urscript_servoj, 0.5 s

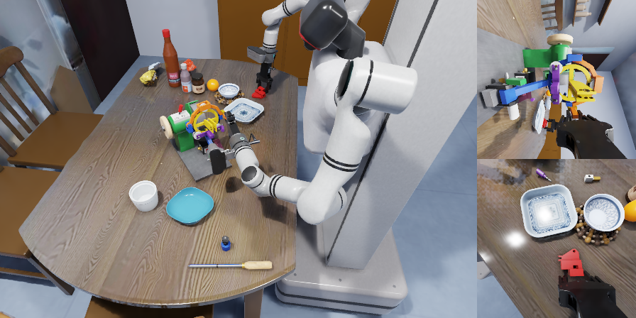R joints 16 57 -139 -51 -66 -52 99, 233 -528 28, 8 8 -99, 74 -67 1, 46. L joints -9 -117 125 72 -135 -37 29, 323 -90 171, 40 -91 -9, 7 -7 100, 22. Camera 158 725 807, 11 -70 -71, -99 -15 -1
servoj([0.2723, 1.0017, -2.4247, -0.8852, -1.1470, -0.9083, 1.7239]) # right
rq_move(70) # right
servoj([-0.1526, -2.0367, 2.1870, 1.2558, -2.3505, -0.6383, 0.5135]) # left
rq_move(168) # left

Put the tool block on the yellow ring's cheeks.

servoj([0.2791, 1.0084, -2.4259, -0.8763, -1.1481, -0.9104, 1.7152]) # right
rq_move(247) # right
rq_move(171) # left
